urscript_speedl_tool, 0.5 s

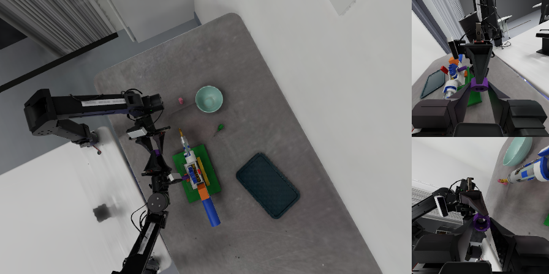R -193 796 20, -16 15 98, 35 93 -8, 33. L -192 800 29, 30 33 -90, -92 33 -19, 33. Camera 936, 0 99 11, 100 0 0

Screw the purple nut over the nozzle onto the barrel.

speedl(in_tool([0.005, 0.001, -0.002, 0.01, 0.01, 0.00]), a=5) # right
rq_move(123) # right
speedl(in_tool([0.001, 0.000, 0.000, 0.00, 0.01, 0.00]), a=5) # left
rq_move(255) # left
